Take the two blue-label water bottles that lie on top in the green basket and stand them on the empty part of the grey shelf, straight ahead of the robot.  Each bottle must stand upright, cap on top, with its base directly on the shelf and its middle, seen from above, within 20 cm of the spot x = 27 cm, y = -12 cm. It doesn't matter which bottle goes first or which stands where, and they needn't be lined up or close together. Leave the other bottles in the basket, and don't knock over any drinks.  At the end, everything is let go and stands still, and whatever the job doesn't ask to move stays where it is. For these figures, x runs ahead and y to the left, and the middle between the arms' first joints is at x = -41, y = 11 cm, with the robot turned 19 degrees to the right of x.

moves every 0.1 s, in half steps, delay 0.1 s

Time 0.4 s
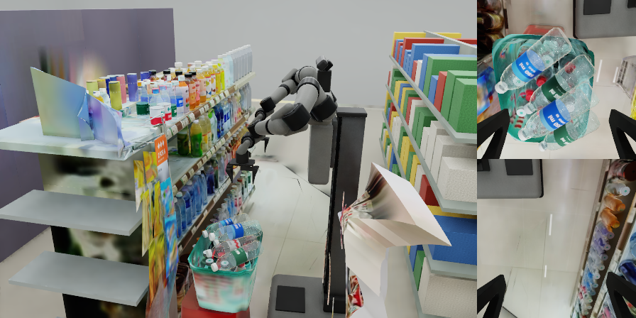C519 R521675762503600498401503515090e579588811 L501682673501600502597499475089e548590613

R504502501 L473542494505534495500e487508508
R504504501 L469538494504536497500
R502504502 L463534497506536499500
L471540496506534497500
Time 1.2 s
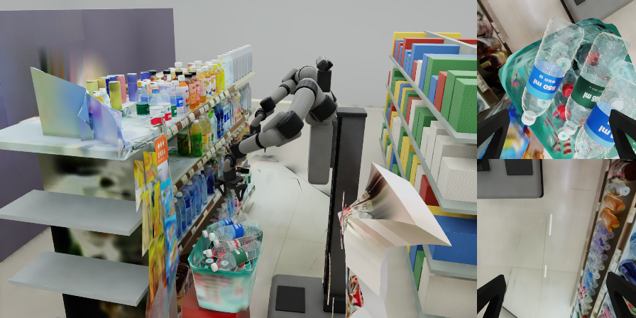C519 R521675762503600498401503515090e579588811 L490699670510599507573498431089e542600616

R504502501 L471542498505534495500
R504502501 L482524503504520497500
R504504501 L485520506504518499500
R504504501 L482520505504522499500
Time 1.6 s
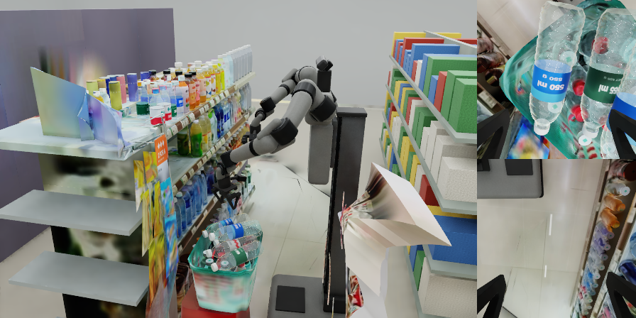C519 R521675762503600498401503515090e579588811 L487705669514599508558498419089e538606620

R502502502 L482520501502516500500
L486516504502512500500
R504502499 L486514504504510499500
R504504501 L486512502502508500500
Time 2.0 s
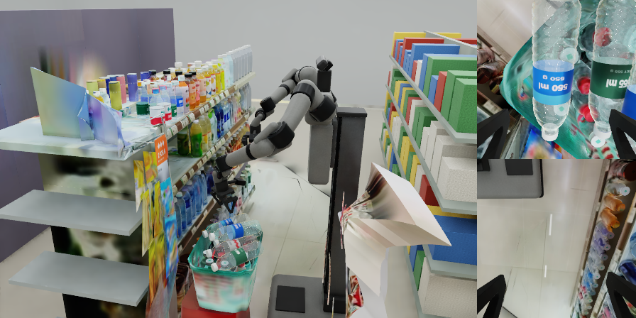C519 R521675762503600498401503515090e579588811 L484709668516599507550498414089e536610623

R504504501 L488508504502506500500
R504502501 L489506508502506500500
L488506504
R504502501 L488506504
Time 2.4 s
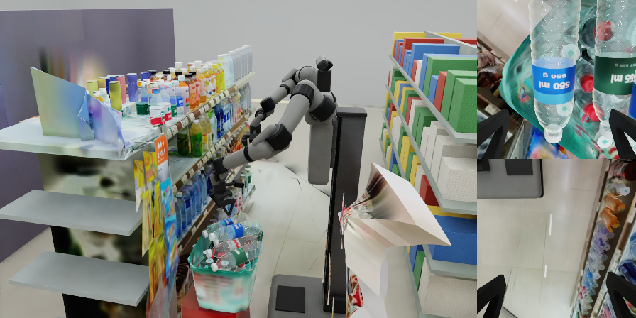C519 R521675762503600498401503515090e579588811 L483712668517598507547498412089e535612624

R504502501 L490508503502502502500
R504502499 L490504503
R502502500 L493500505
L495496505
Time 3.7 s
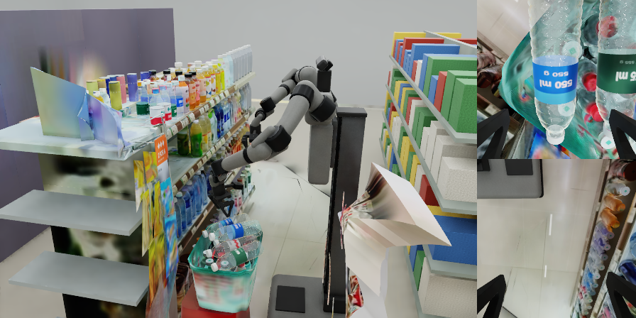C519 R521675762503600498401503515090e579588811 L482713668516598507546499411089e534614626

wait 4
L501512504
L503526506
L509552507
L513566506
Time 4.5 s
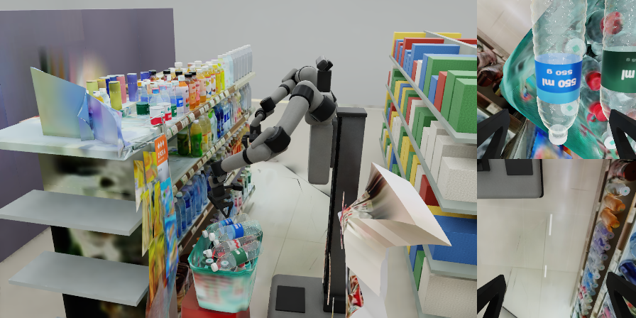C519 R521675762503600498401503515090e579588811 L481717669515599507546499411089e534616627

L516562510
L514548510
L507538509
L505530503
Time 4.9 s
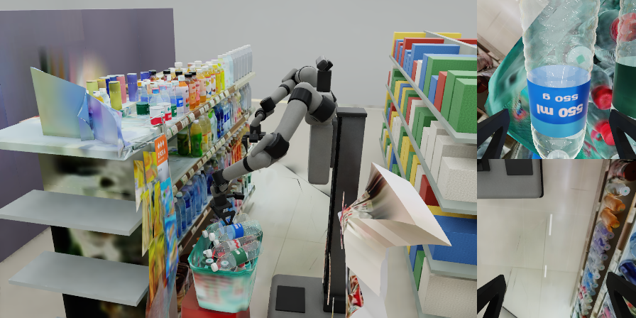C519 R521675762503600498401503515090e579588811 L483727670515599507546499411089e533623631

L507526505
L507522505
L507518503
L504512501
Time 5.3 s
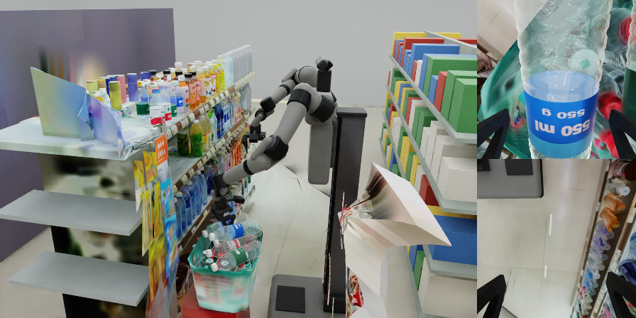C519 R521675762503600498401503515090e579588811 L483731670516599507546499411089e533626633

L504510499
L502510500
L504512501
L506514501
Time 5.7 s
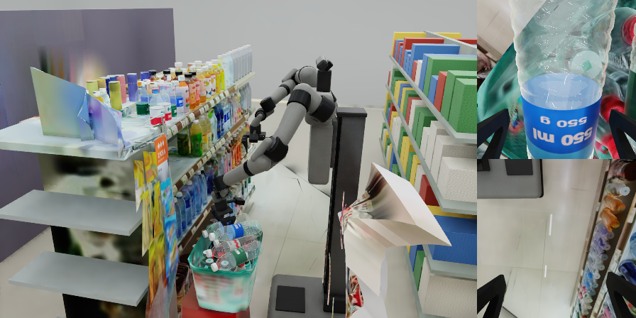C519 R521675762503600498401503515090e579588811 L483733670516599507546499411089e533627633

L504512501
L504506501
hold
hold
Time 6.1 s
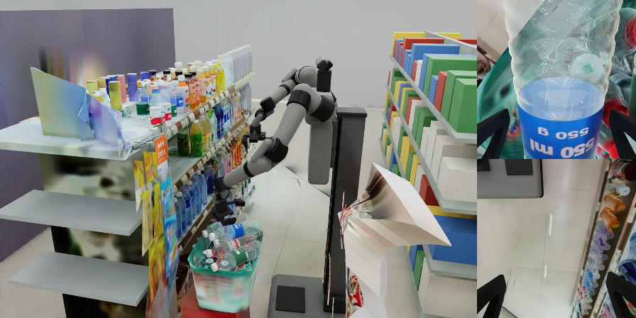C519 R521675762503600498401503515090e579588811 L484734670516598507546499411089e533628634

hold
L502502500500500500460
L502502500500500500460
L502502500500500500460
L500500500500500500460
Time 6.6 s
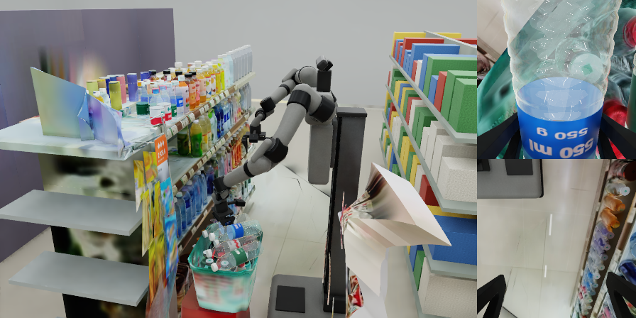C519 R521675762503600498401503515090e579588811 L484734670516598507546499411060e533628634

L500500500500500500460
L502502500500500500460
L502486500
L502470500
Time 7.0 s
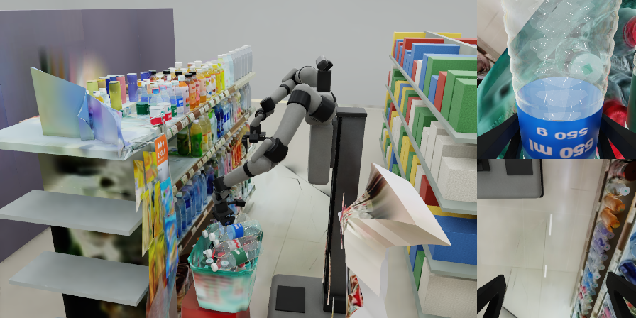C519 R521675762503600498401503515090e579588811 L484734671516599507546499411059e533626633

L501432504500502502490
L485396496497502508490
L469386492495504525490
L467402493493508537490
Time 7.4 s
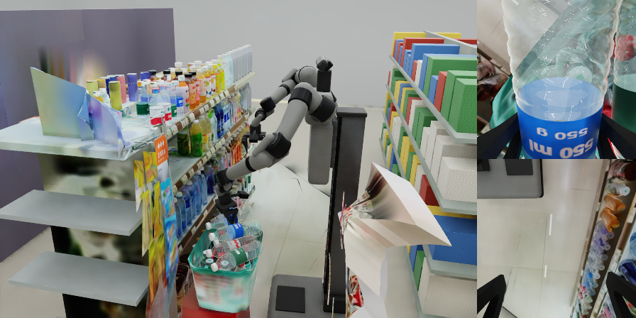C519 R521675762503600498401503515090e579588811 L486720672511599507544501410059e536618626

L479424495493512539490
L484432498493512537490
L472430502493512539490
L463424507494512543490
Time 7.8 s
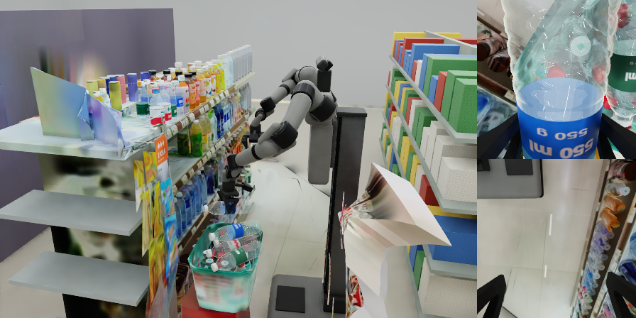C519 R521675762503600498401503515090e579588811 L484708672487599502534506406059e540607619

L463426511496512543490
L466430515496512541490
L462434516493512539490
L458432520496512541490
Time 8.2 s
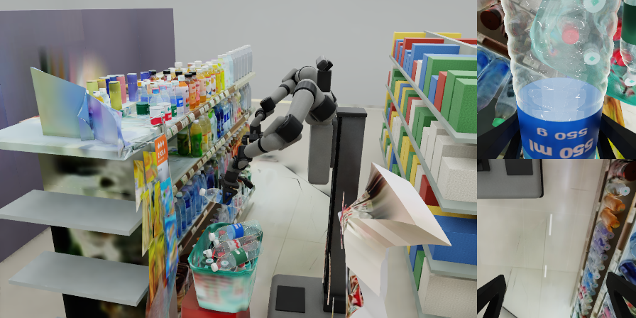C519 R521675762503600498401503515090e579588811 L479697675461592500523510403059e544601616

L455434525496512541490
L455436525496512541490
L451438527496512541490
L452438531496514541490
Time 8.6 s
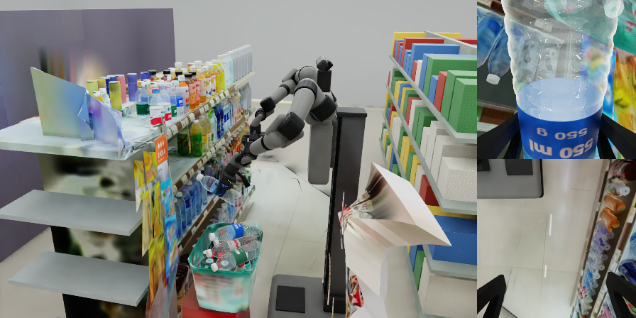C519 R521675762503600498401503515090e579588811 L472688678439579501512511401059e544599616

L448440532496514541490
L449442538496514543490
L449442538496512543490
L450446533496512541490
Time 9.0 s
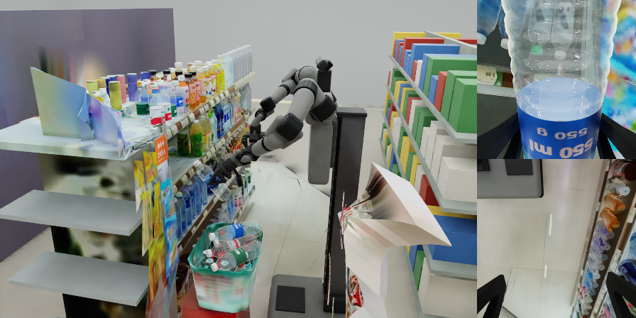C519 R521675762503600498401503515090e579588811 L464679684420560506499508400059e543601617

L452450531495512539490
L452448531495512539490
L456450531497510537490
L460450530499508533490
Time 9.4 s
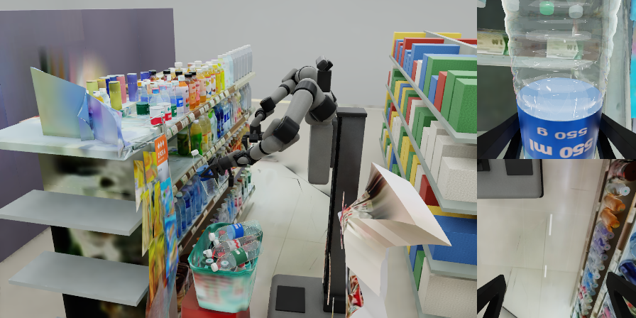C519 R521675762503600498401503515090e579588811 L456672689409540511489502401059e540604619

L462452528499506524490
L459450526501504520490
L465452521502502516490
L472456518502502512490
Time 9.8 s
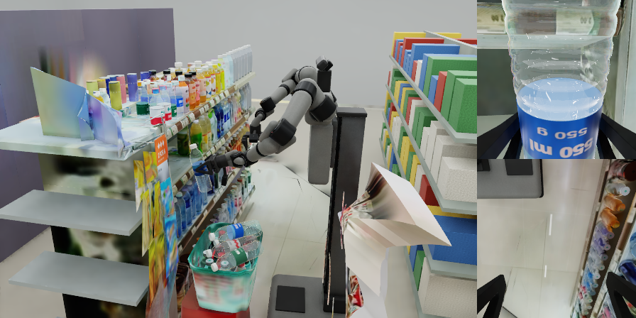C519 R521675762503600498401503515090e579588811 L451669693406531514485499401059e538606622

L481464511501500508490e489484510
L482468505501500508490e491484507
L486472504503500508490
L486472504503498506490
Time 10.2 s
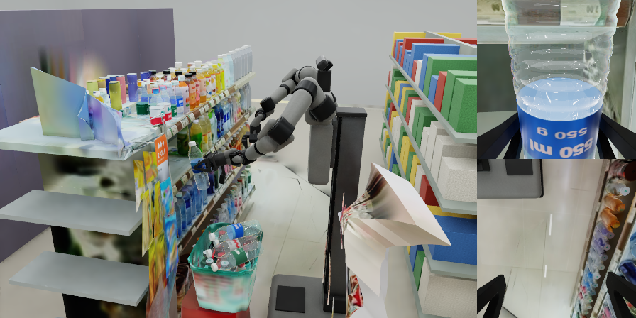C519 R521675762503600498401503515090e579588811 L449667694405530514485499401059e537605623

L489476506503500506490
L491474505503500506490
L491476505503500506490
L491476505503500506490
L483470508503500508490
L477466511503500508490
L456456520504498516490
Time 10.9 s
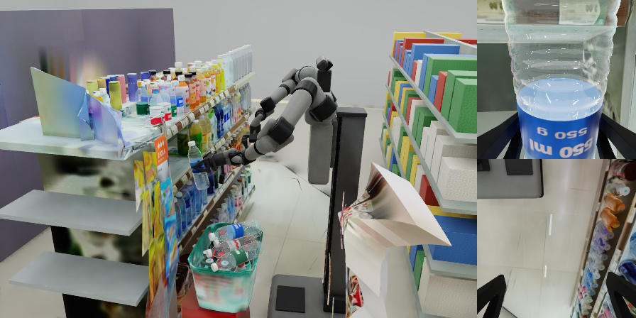C519 R521675762503600498401503515090e579588811 L449667694405529514485499401059e536606624

L439450525505498522490
L429454528506498527490
L431466526506498525490e467522549
L431478528505500522490e465520555
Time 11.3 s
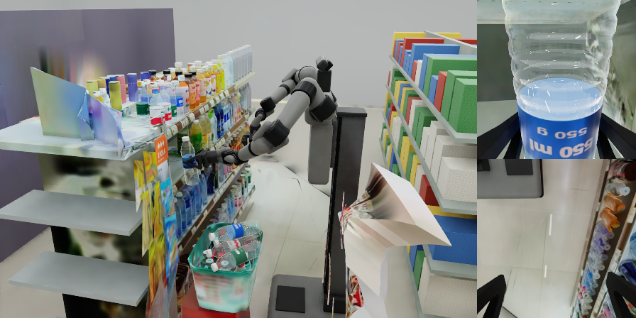C519 R521675762503600498401503515090e579588811 L437663697402516512488499401059e532611630

L430474530505500520490
L426464531506500515490
L430466532505502509490
L457476524505502505490e479494539
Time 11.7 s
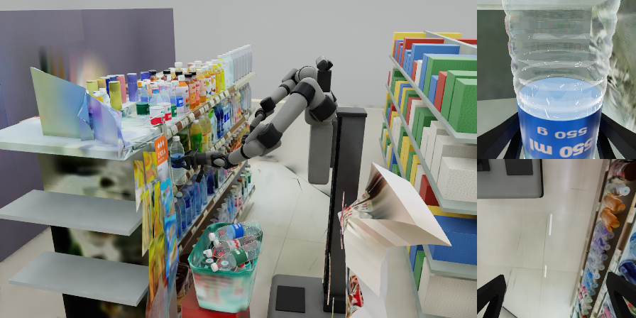C519 R521675762503600498401503515090e579588811 L424662701401510512488498401059e527615639

L462480518e481490539
L458474516503500506490
L450462517503500508490
L466466517503502506490
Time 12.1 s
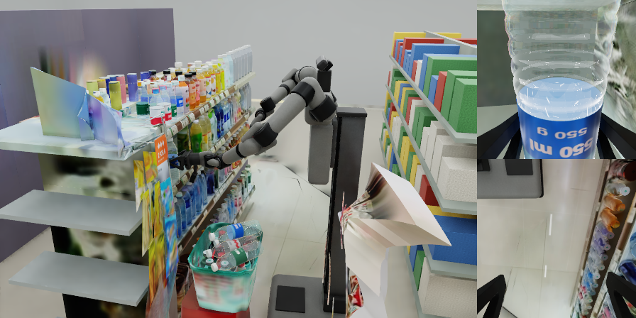C519 R521675762503600498401503515090e579588811 L417663702401510512488499401059e524616646

L476480516
L479488511
L479488507e490496530
L483486508e490492528
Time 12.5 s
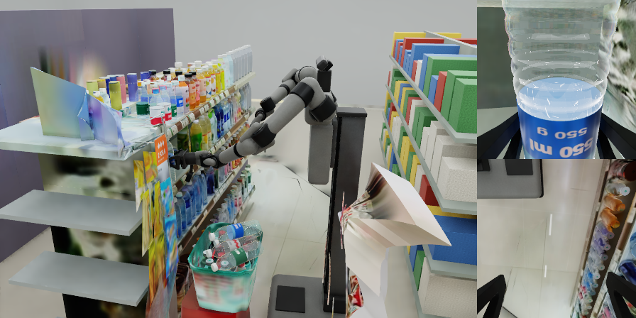C519 R521675762503600498401503515090e579588811 L414665704401510512487499401059e522617650

L484480512
L487482510
L493488507
L495492505
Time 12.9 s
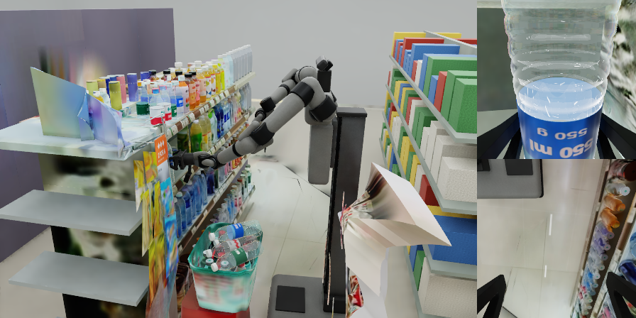C519 R521675762503600498401503515090e579588811 L412665704401509513487499401059e522617653

L497496505
L499496504
L499494504
L499492504
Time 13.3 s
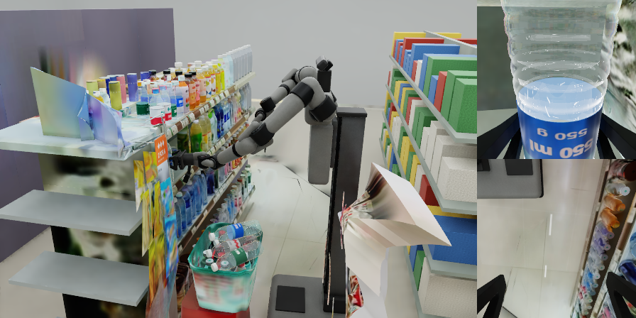C519 R521675762503600498401503515090e579588811 L412665705401508513487500401059e522618654

L498494502
L499494504
L499494504
L498492502
L499492504
L499494504
L501494504
L498494502
L498494502
L499494504
L499492504
L498492502
L499494504
L501494504
L499494504
L498494502
L498492502
L498492502
L501494504
L500494502
L498494500
L498494500
L498494502
L500494502500500502532
L500494502500500502532
L500496502500500502529
L498496500500500502510
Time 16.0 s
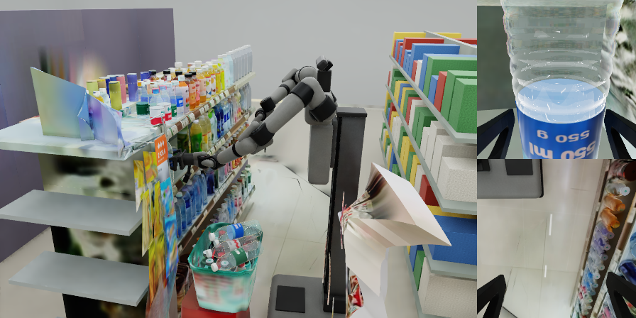C519 R521675762503600498401503515090e579588811 L412665705401508513487499401088e521618654

L498496500
L498496500
L498494500
L508494499
L518496497
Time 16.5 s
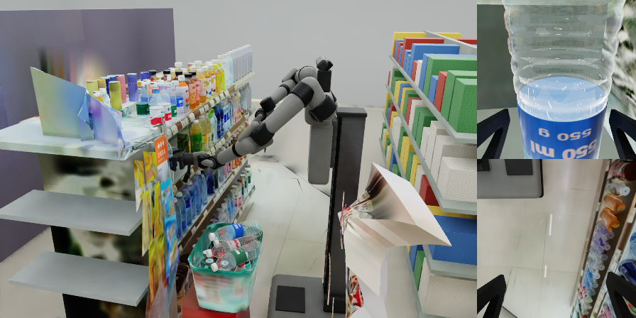C519 R521675762503600498401503515090e579588811 L412664706401507513487500401089e522617653

L543496492
L559496477
L566496468501494496500
L566494466501494492500
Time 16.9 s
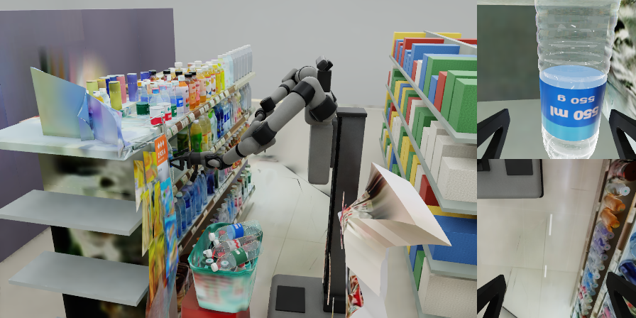C519 R521675762503600498401503515090e579588811 L424664705401508514486500401089e524614646

L566492468501494492500
L563498463503490481500
L563508457504488471500e520442457
L542502466503490477500e514454472
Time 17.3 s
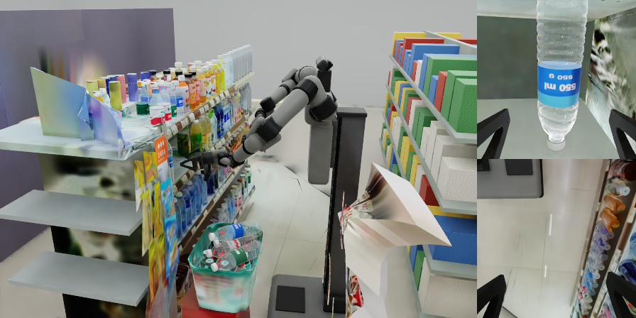C519 R521675762503600498401503515090e579588811 L438665700403521511490505401089e528606636

L537504460501490478500
L548514457504488469500
L535512465503490477500
L530518457501490478500
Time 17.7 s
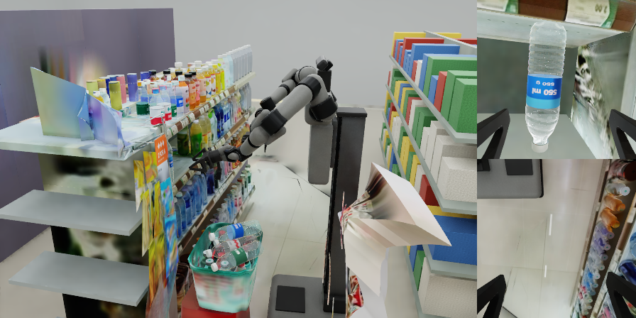C519 R521675762503600498401503515090e579588811 L445667694407536506497509400089e532599630

L541526450503488467500
L533516463503492475500
L528516458501492478500
L538528452504490469500
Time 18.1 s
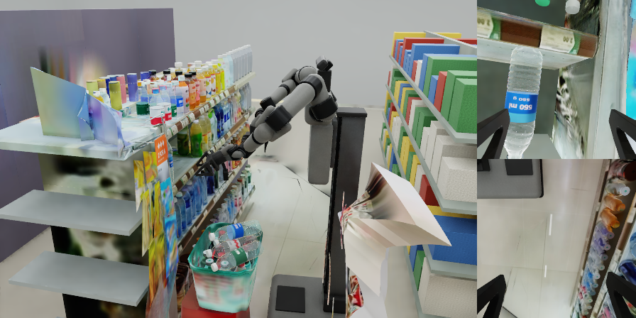C519 R521675762503600498401503515090e579588811 L452672687415553501505510401089e536594625

L530520467505494477500
L524516458503492479500
L536524456504492469500
L530518467503494477500
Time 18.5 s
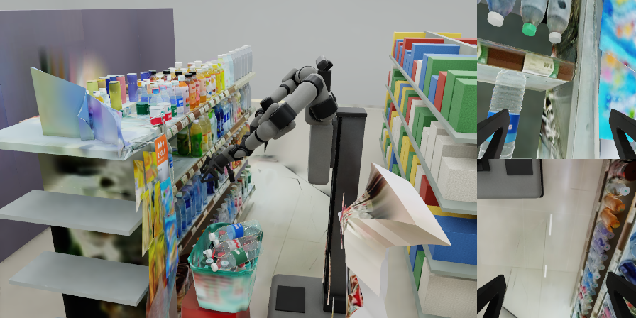C519 R521675762503600498401503515090e579588811 L460678679428569499512512401089e539591622

L527514460503492479500
L539524458506490469500
L530516467505492477500
L525516460503492479500
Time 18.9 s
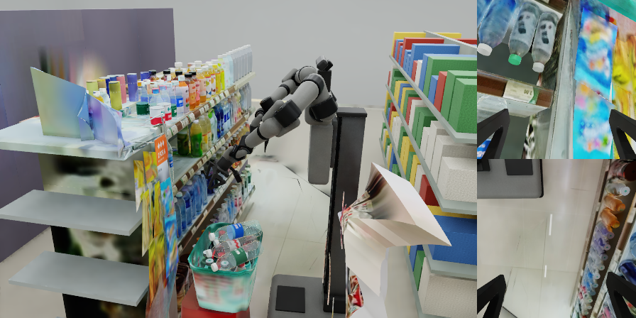C519 R521675762503600498401503515090e579588811 L465681672440580497520512403089e543588619

L538526454506492469500
L527518460503492477500
L524518454501490478500
L536524454504490469500
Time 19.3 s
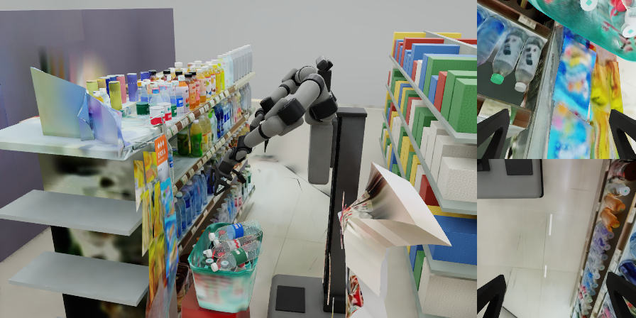C519 R521675762503600498401503515090e579588811 L472686665455589497526510404089e545586617

L527518464503492477500
L528520456503490477500
L540528456506490469500
L529522464503492477500
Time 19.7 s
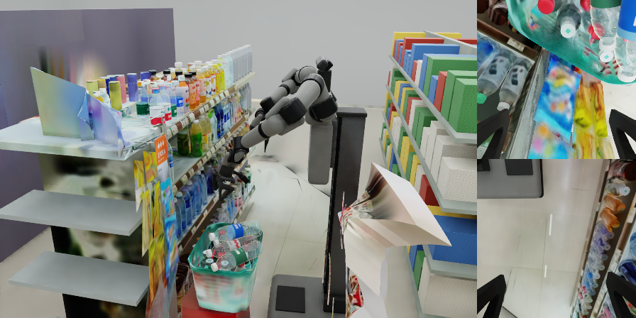C519 R521675762503600498401503515090e579588811 L478690658473596498533508406089e546586616

L533524459503492477500
L542528456505490467500
L531522461503490475500
L527520466501492480500
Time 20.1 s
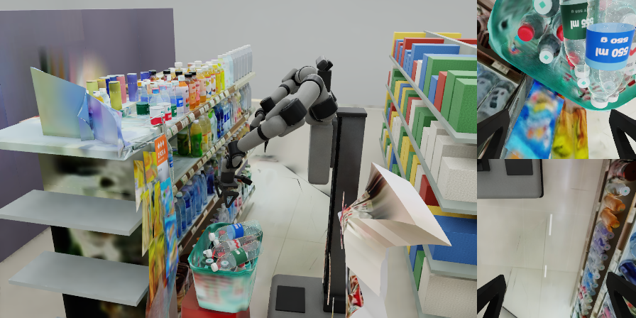C519 R521675762503600498401503515090e579588811 L483694649489599499540504409089e546587616

L532520471503494479500
L531524463501494480500
L530520471502496484500
L523514477501498490500
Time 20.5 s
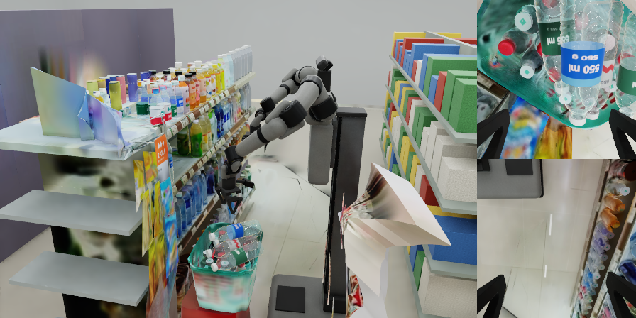C519 R521675762503600498401503515090e579588811 L489698644501600502544501410089e546588616

L518512481499498494500
L516510484499498494500
L514508486
L512506486
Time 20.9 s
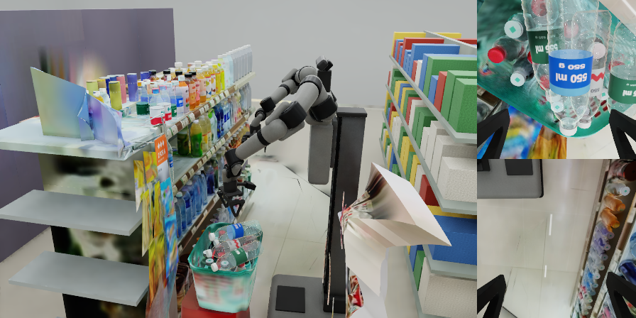C519 R521675762503600498401503515090e579588811 L491699642504600501544500410089e546589615

L509504491501498496500
L511506490
L509506491
L511506492
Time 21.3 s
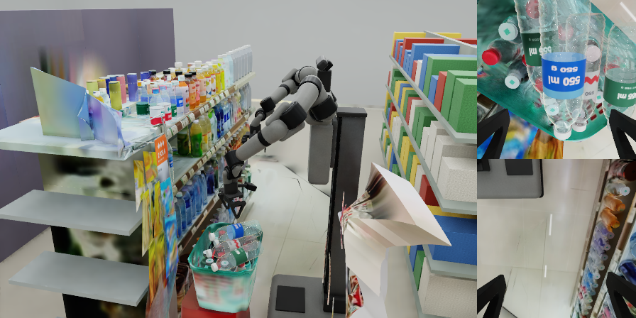C519 R521675762503600498401503515090e579588811 L492700641505600502544500410089e546589615

L511504490
L507502491
L505502495
L506502497
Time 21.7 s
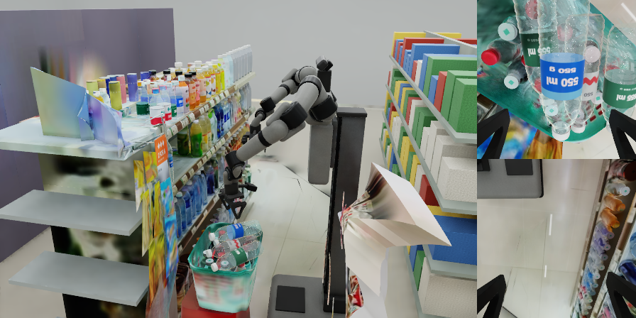C519 R521675762503600498401503515090e579588811 L493700640505600503545500411089e547589615

L506502497
L506502497
L506502497
L506502497
L506502497
L506502497
L504502497
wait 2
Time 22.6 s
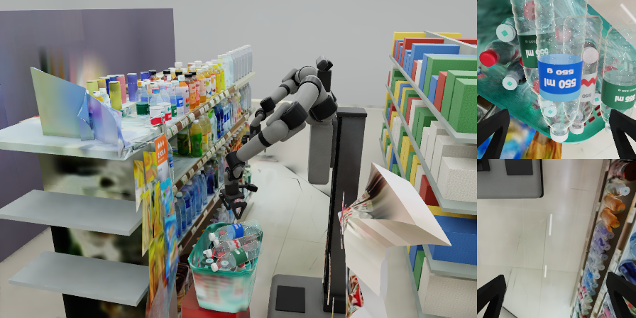C519 R521675762503600498401503515090e579588811 L493701640506600502545500411089e546590615

hold
L500514500
L502528498
L504552497
L501564506
L499562508
